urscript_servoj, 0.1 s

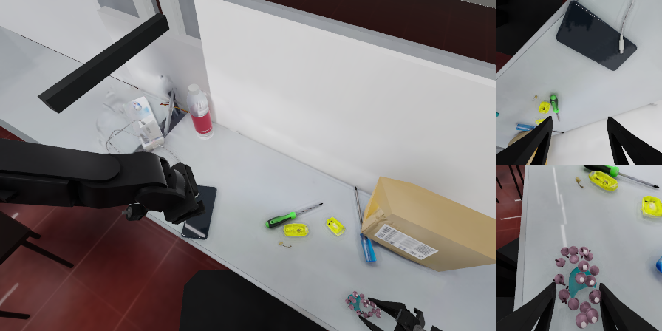R joints 13 62 80 -97 -31 -23 -25, 173 -260 39, 52 57 -64, 74 -67 1, 44. L joints 67 -47 -116 120 -121 -17 44, 397 138 179, 13 -29 -95, 92 39 1, 58. Torso joints 30. Base. Camera 217 26 655, 49 -1 -87, -1 -100 1
servoj([0.2293, 1.0876, 1.4033, -1.6864, -0.5333, -0.4047, -0.4326]) # right
rq_move(142) # right
servoj([1.1696, -0.8264, -2.0299, 2.0923, -2.1047, -0.2957, 0.7694]) # left
rq_move(108) # left
set_torso([0.030])
set_base([0.000, 0.000, 0.0000])

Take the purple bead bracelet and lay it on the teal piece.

servoj([0.2293, 1.0835, 1.4033, -1.6808, -0.5349, -0.4011, -0.4349]) # right
rq_move(255) # right
servoj([1.1686, -0.8264, -2.0296, 2.0923, -2.1052, -0.2955, 0.7694]) # left
rq_move(106) # left
set_base([0.000, 0.000, 0.0002])
